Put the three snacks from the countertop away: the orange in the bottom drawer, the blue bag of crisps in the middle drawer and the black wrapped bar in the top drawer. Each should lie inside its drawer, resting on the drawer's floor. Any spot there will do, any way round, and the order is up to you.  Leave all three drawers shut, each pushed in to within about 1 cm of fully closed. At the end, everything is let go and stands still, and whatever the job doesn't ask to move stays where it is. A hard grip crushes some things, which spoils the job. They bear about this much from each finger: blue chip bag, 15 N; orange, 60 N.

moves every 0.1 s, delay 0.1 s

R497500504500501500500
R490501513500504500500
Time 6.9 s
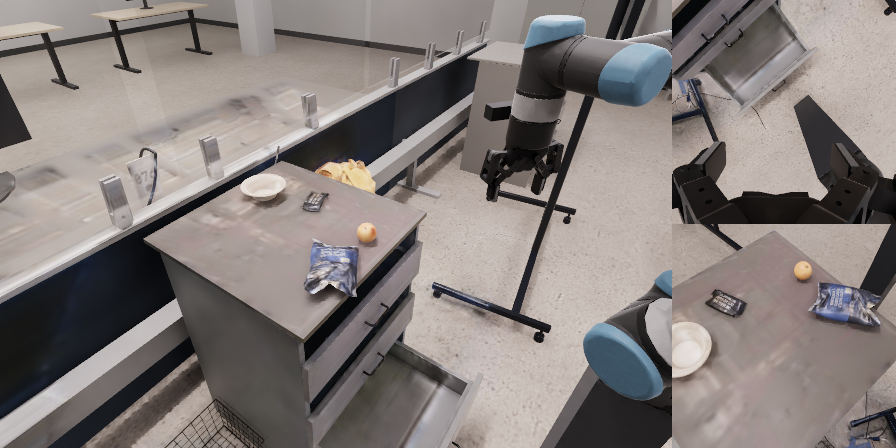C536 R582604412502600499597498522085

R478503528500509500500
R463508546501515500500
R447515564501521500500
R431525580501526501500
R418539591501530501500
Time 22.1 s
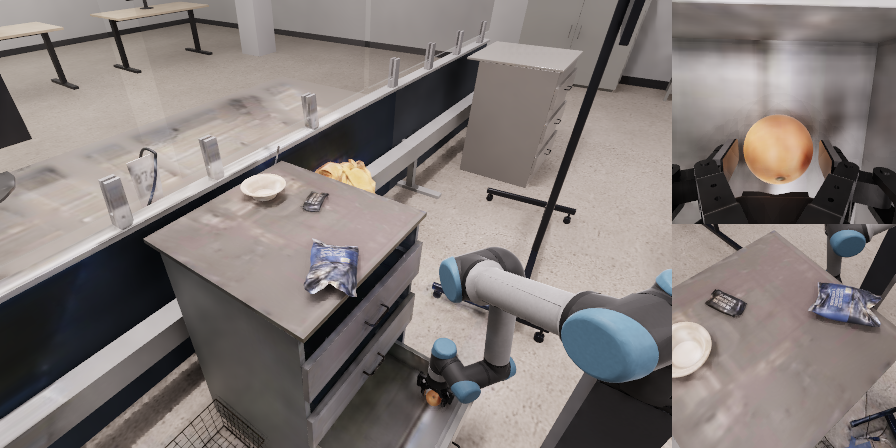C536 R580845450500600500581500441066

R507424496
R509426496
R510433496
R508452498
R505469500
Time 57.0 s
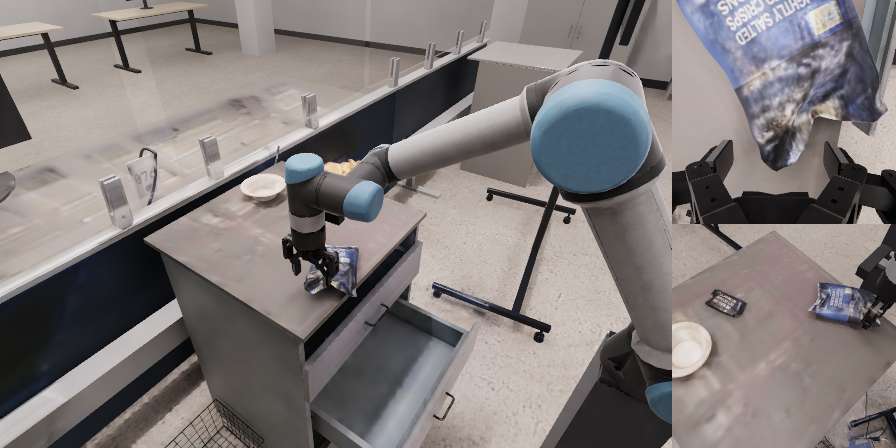C536 R481664420500600500586500448074

R501507500
R501507500
R501507500
R501507500
R501506500
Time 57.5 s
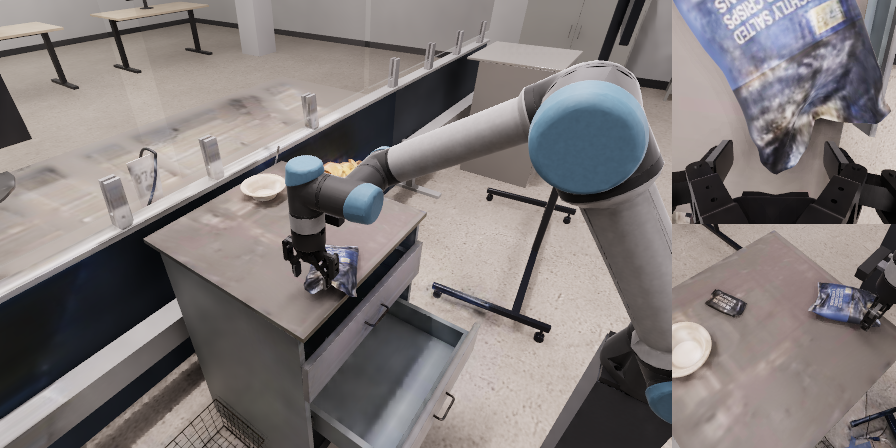C536 R481665420500600500586500448074

R501506500
R501506500
R501507500
R501507500
R501507500
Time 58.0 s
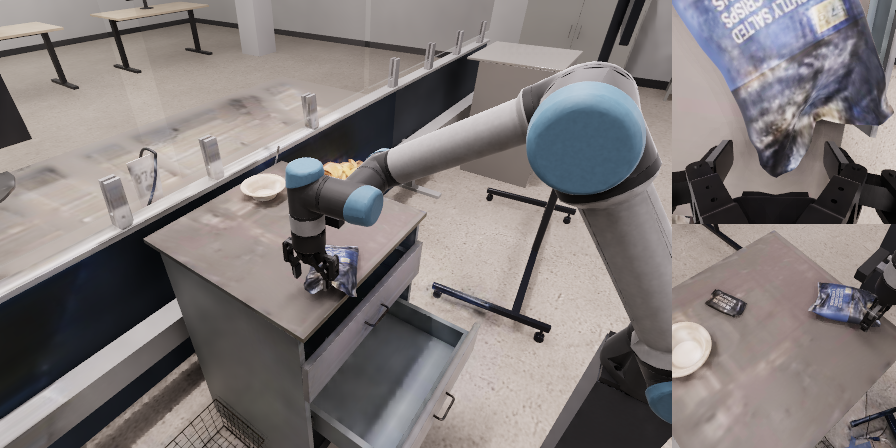C536 R481667420500600500586500448074

R501507500
R501506500
R501506500
R501506500
R501506500
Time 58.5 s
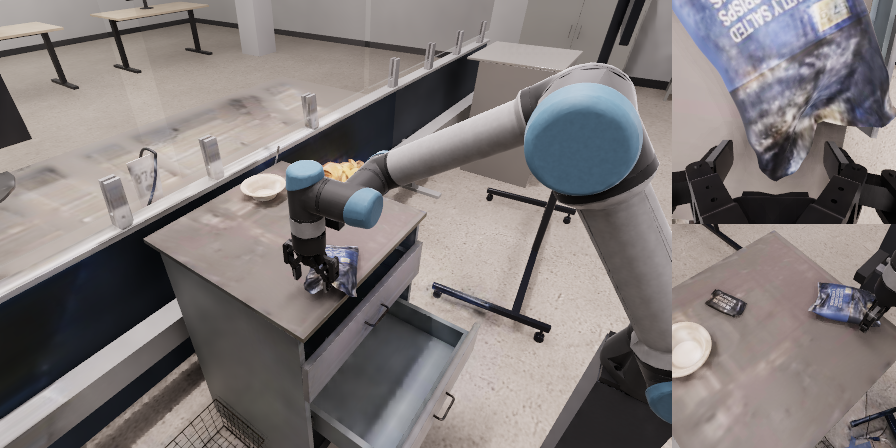C536 R481668420500600500586500448074

R501505500
R501504500
R501503500
R501503500
R501502500
R501502500
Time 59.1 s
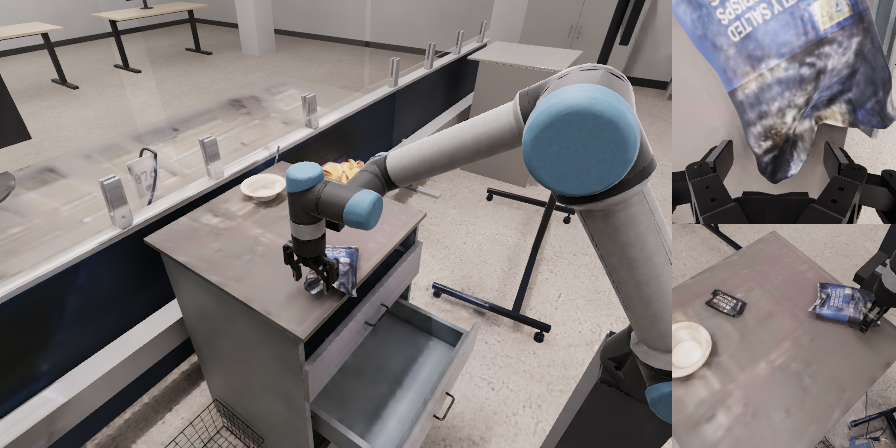C536 R481669420500600500586500448074

hold
hold
hold
R500499500501501500475
R500499500501501500475
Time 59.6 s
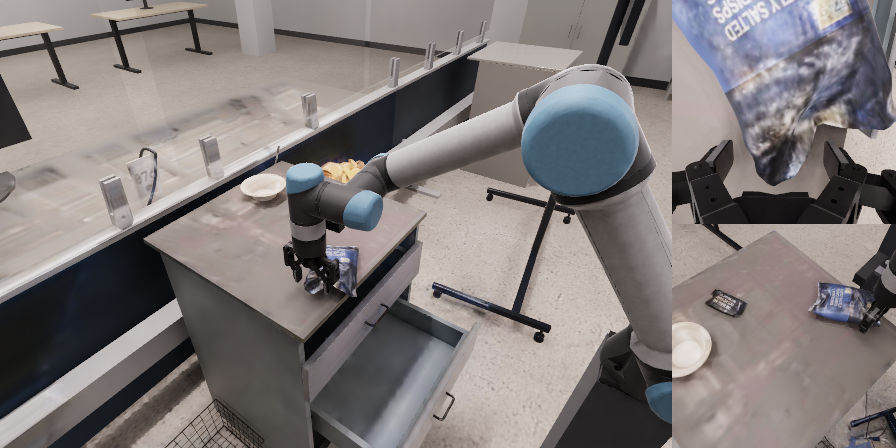C536 R481669420500600499586499448074

R500499500500501500475
hold
R500499499500500500487
hold
hold
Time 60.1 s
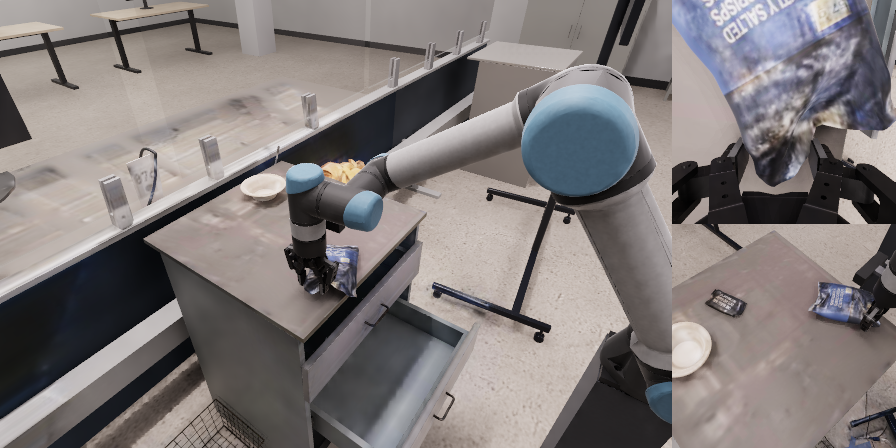C536 R481670420501600500585499448049

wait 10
R501485499
R503470498
R517457488
R529448478
R543446468
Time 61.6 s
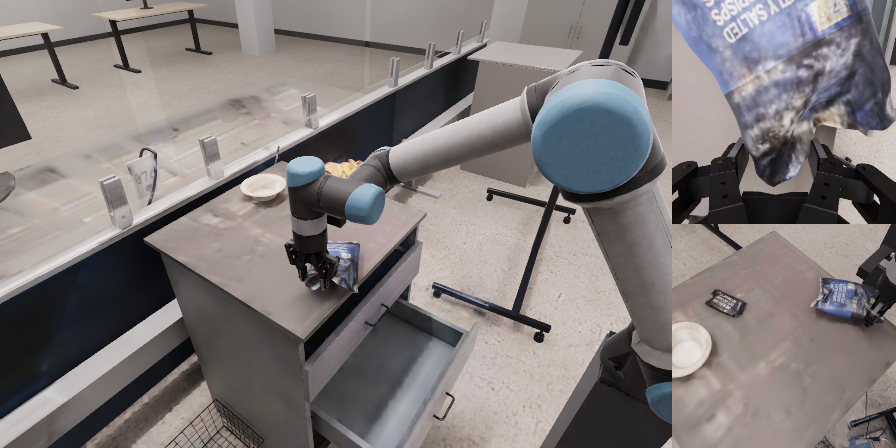C536 R482665419501600500585499448049

R552446461
R553451460
R551457462
R538469472
R525481482
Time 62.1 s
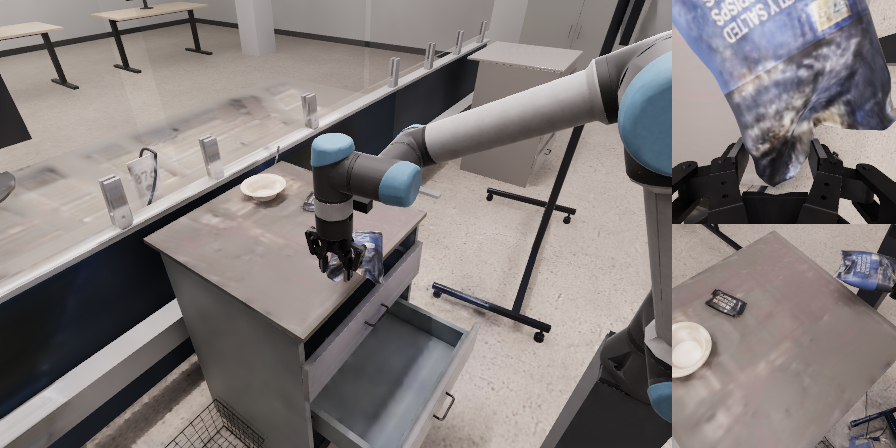C536 R497648408500600500585500448049

R514490490
R507495495
R503498498
hold
hold
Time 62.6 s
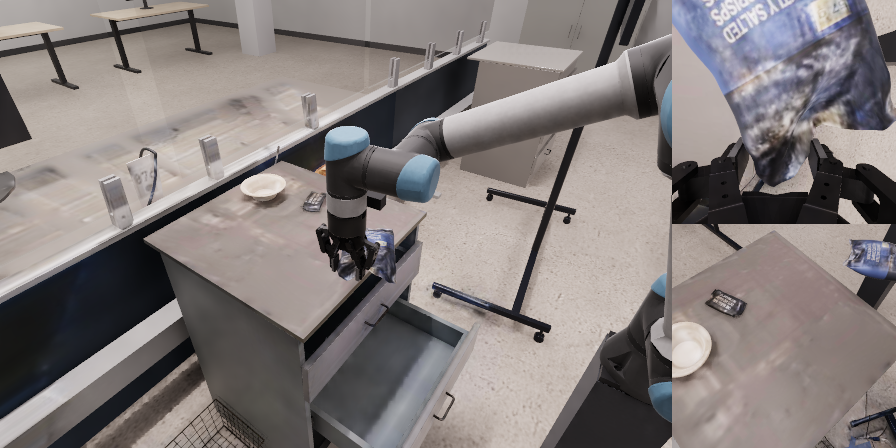C536 R501644405500600500585500448049

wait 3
R500506498
R503521491500503500500
R509543481500506500500
R517568469500509500500
R527589457500512500500
R540603446500515500500
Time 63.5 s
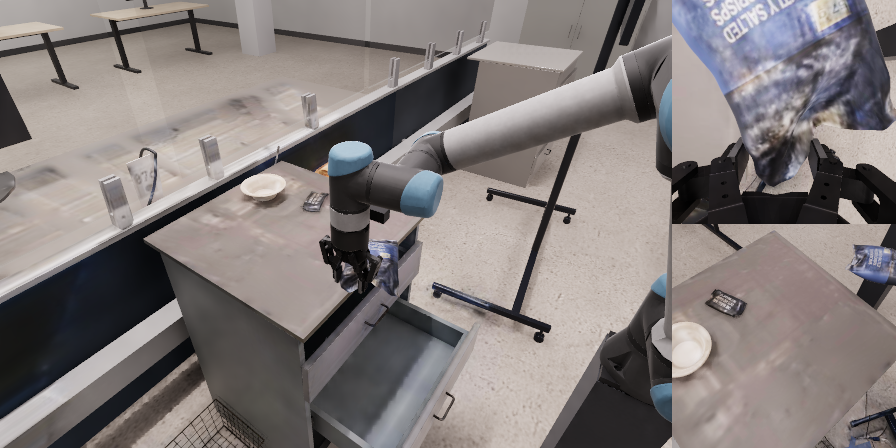C536 R503653401500600500583500444049

R552608438500517500500
R545584450500513500500
R552579448500513500500
R558572448500513500500
R562567448500513500500
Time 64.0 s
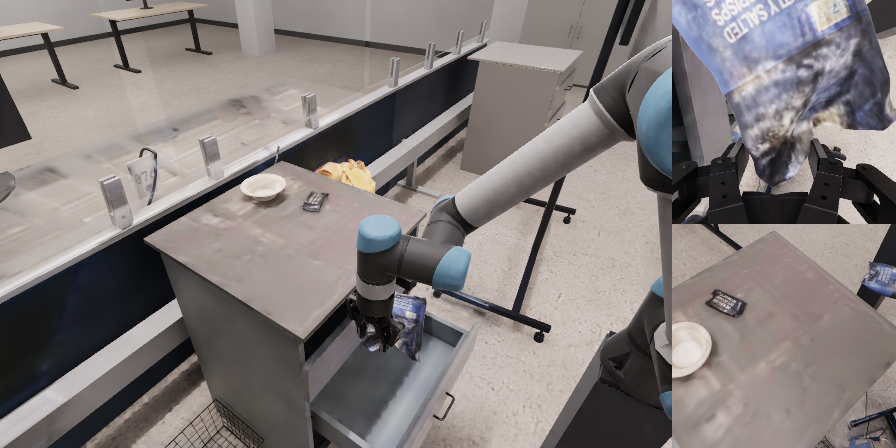C536 R516680385500600500574500432049

R560558452500512500500
R550543463500510500500
R534528475500507500500
R521516485500504500500
R511509492
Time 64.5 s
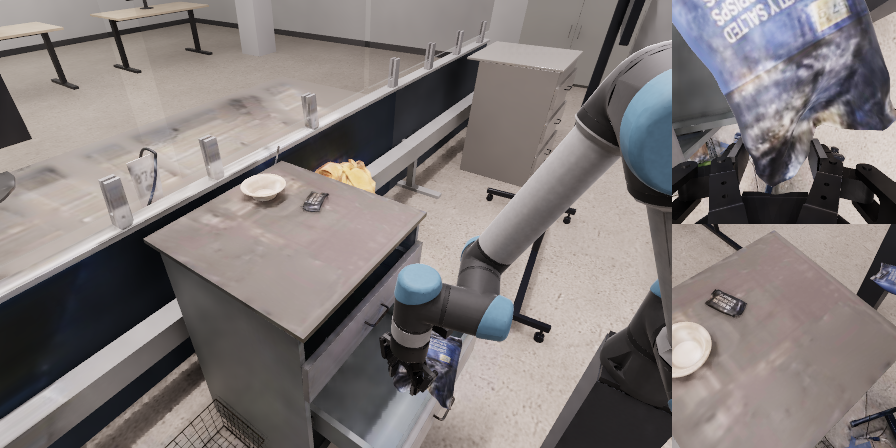C536 R532696372500600500565501424049

R506505496
R503504498
R502503499
R501502500
hold
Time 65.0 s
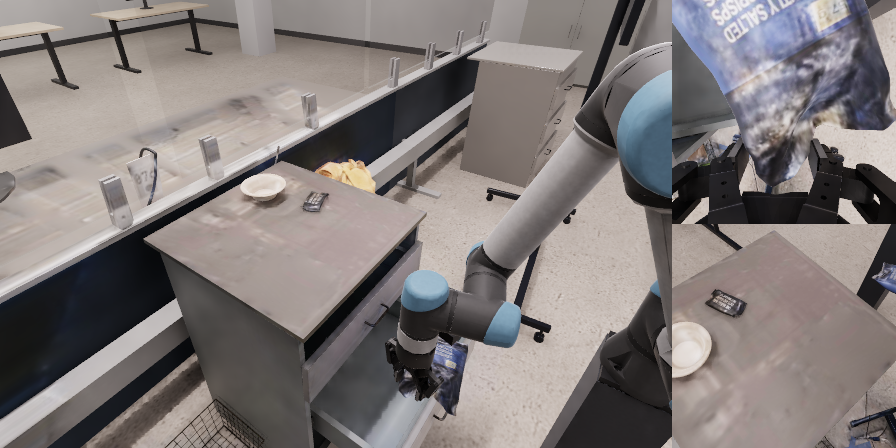C536 R534697371500600500564501424049

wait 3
R497503503
R490511509500501500500
R480524518500503500500
R468541529500505500500
R459561540500507500500
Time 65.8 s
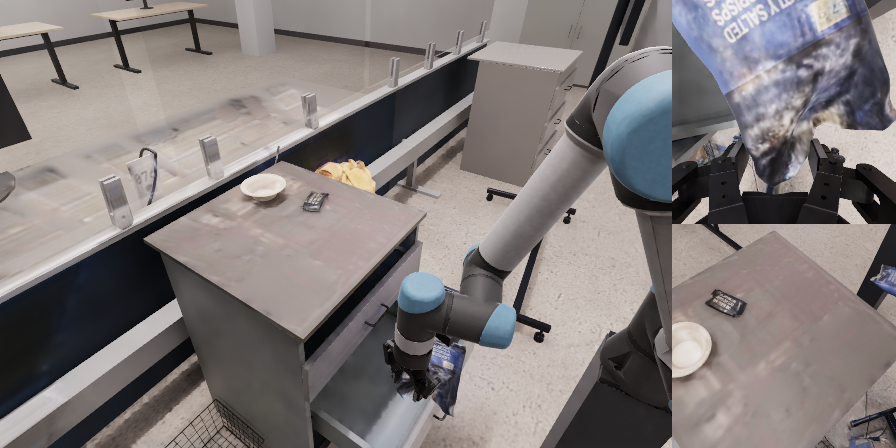C536 R532700372500600500564500423049

R454580549500509500500
R454599555500510500500
R459615559500511500500
R471593546500508500500
R479601546500509500500
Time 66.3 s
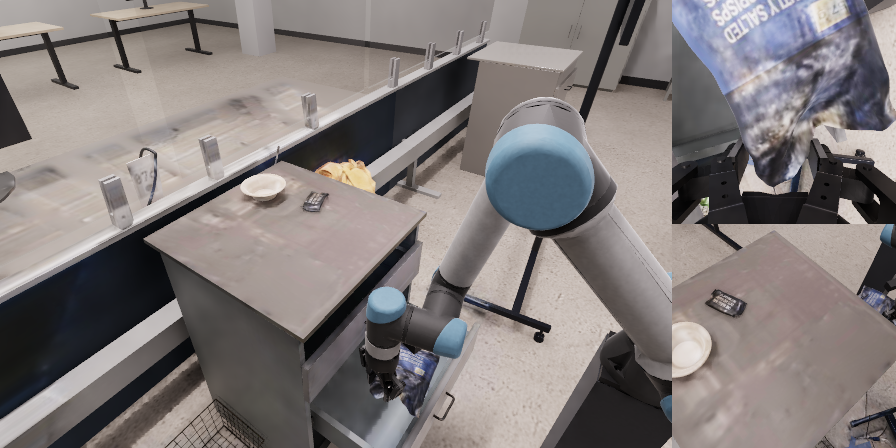C536 R519724386500600500557500418049

R487607543500509500500
R493617543500510500500
R500621540500510501500
R507614534500509501500
R511598526500508501500
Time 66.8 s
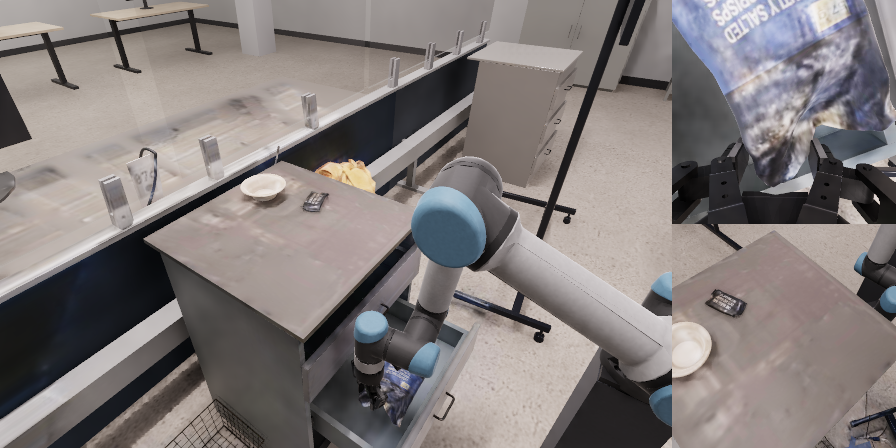C536 R515754398501600500550500414049

R511574518500506500500
R508548511500504500500
R505528507
R502514504
R501506503
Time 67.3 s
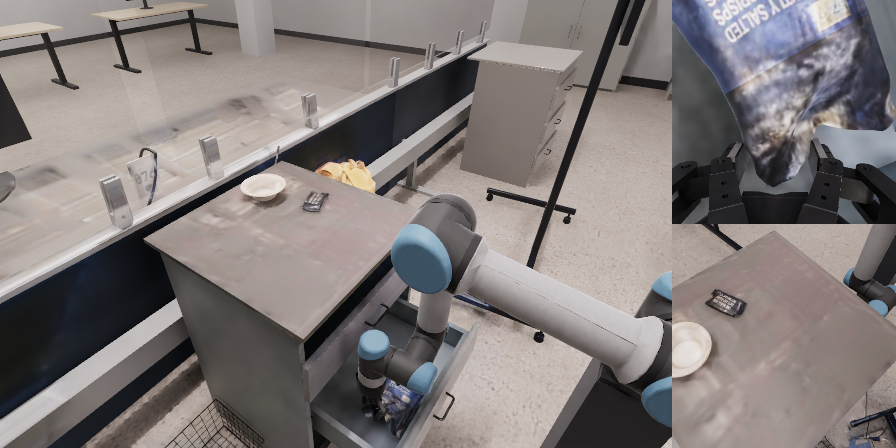C536 R518778404500600500545500411049

R500503502
R500501502
hold
hold
hold
